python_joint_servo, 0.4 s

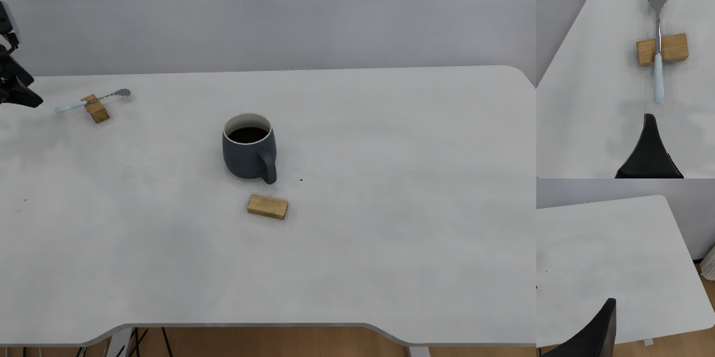R joints -2 2 -27 -6 69 9, 97 -330 368, 76 -10 -65, -16 -99 -3, 100. L joints 24 146 -107 -32 44 103, 524 426 108, 37 -26 -89, -83 -52 -19, 52. Camera 6 -1 469, 63 1 -77, -2 -100 -3
right.servo_j([-0.041, 0.038, -0.468, -0.102, 1.208, 0.163])
right.gripper.move(0.100)
left.servo_j([0.414, 2.551, -1.872, -0.550, 0.777, 1.795])
left.gripper.move(0.052)

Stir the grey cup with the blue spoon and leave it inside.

left.servo_j([0.393, 2.648, -1.979, -0.539, 0.776, 1.771])
left.gripper.move(0.051)
